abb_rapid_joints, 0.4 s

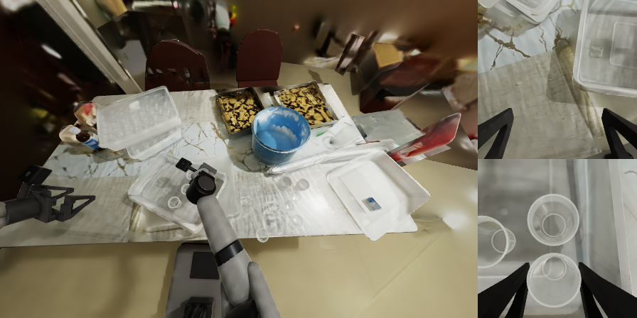R joints -18 21 -32 -92 -18 46 -53, 557 -60 49, 19 42 -89, 91 -43 0, 47. L joints 15 39 24 -146 31 89 -18, 452 285 187, 51 -14 -85, -26 -97 0, 89. Torso joints 669. Base. Camera 371 -246 621, 45 3 -89, 2 -100 -2
T_ROB_R: MoveAbsJ [-17.8,21.4,-32.3,-91.6,-17.5,45.9,-52.7], vmax, fine, tool0;
T_ROB_R: g_MoveTo 47.0;
T_ROB_L: MoveAbsJ [14.9,39.1,23.9,-146.2,30.5,89.1,-18.5], vmax, fine, tool0;
T_ROB_L: g_MoveTo 89.3;
Set_torso [668.8];
Set_base [0.0,0.0,0.0];

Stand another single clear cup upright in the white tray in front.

T_ROB_R: MoveAbsJ [-17.7,21.0,-32.3,-91.0,-17.7,45.5,-52.5], vmax, fine, tool0;
T_ROB_R: g_MoveTo 45.4;
T_ROB_L: g_MoveTo 89.9;
